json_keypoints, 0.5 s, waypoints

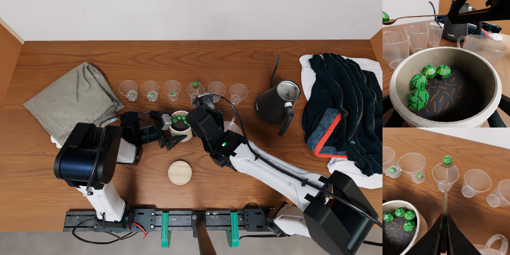R 347 -11 131, 77 11 -62, 20 -98 7, 6. L 320 71 61, 34 -91 -22, -92 -38 14, 88. Camera 60 32 786, 33 -1 -94, 0 -100 0
{"right": {"points": [253.8, -24.2, 205.7, 344.1, 1.9, 129.9, 349.3, -23.9, 131.9]}, "left": {"points": [279.0, 180.8, 87.3, 270.6, 50.8, 68.4, 369.9, 91.7, 53.6]}}

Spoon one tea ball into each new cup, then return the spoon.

{"right": {"points": [254.8, -23.4, 205.4, 345.9, -0.3, 130.2, 349.9, -19.8, 131.6]}, "left": {"points": [279.9, 180.7, 77.9, 273.1, 53.7, 52.3, 365.6, 87.0, 51.8]}}
